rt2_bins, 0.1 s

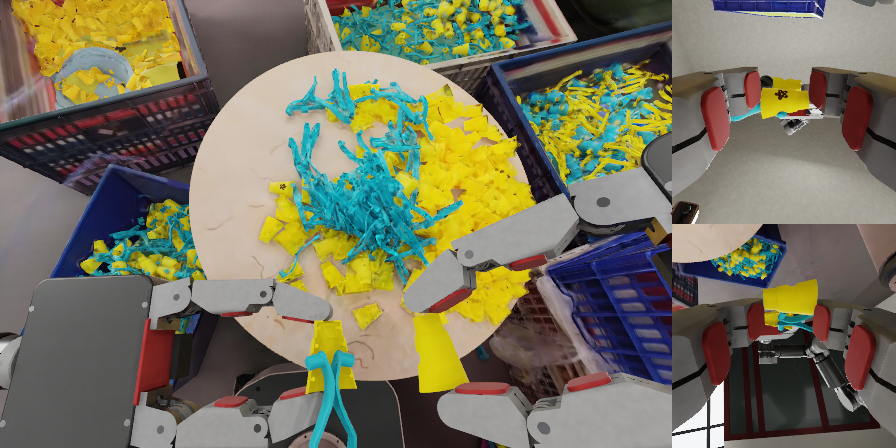R 365 -84 427, -23 74 -64, -97 -12 20, 50. L 362 -4 373, -4 -99 17, 100 -4 0, 51. Camera 393 9 668, 27 -10 -96, -7 -99 9

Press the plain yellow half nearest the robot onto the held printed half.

0 129 142 133 128 128 128 134 128 128 128 128 128 128 133
